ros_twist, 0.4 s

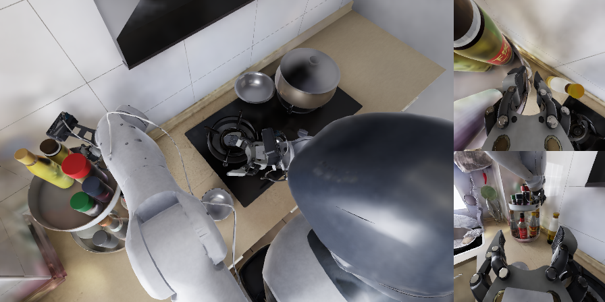R 373 -4 333, 56 80 19, 82 -57 0, 101. L 646 266 305, 58 37 -73, 54 -84 0, 16. Camera 140 185 980, 33 -28 -90, -64 -77 0

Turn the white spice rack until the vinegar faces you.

right_twist: {linear: {x: 0.000, y: 0.000, z: 0.000}, angular: {x: 0.00, y: 0.00, z: 0.00}}
right_gripper: {position: 0.100}
left_twist: {linear: {x: -0.052, y: -0.016, z: -0.001}, angular: {x: 0.01, y: -0.01, z: -0.44}}
left_gripper: {position: 0.000}
